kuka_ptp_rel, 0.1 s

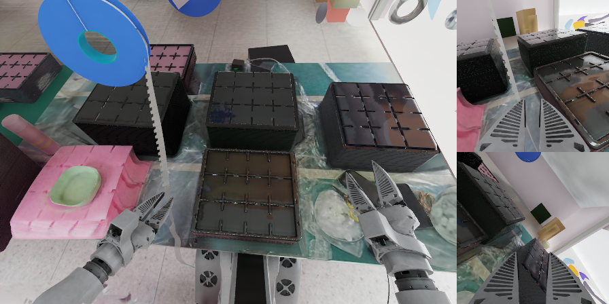R joints -136 -41 5 -145 -17 -27 -13, 471 -284 276, 98 1 -20, 16 -62 76, 58. L joints 145 36 -22 -138 -27 19 -5, 403 277 161, 83 -25 -50, -35 -93 -12, 28. Camera 212 29 780, 52 8 -85, 8 -100 -5

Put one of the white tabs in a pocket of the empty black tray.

R: GRIP(59.9)
L: PTP_REL {A1 -1.47, A2 -0.09, A3 -2.55, A4 1.66, A5 -5.03, A6 2.73, A7 -2.49}
L: GRIP(30.0)
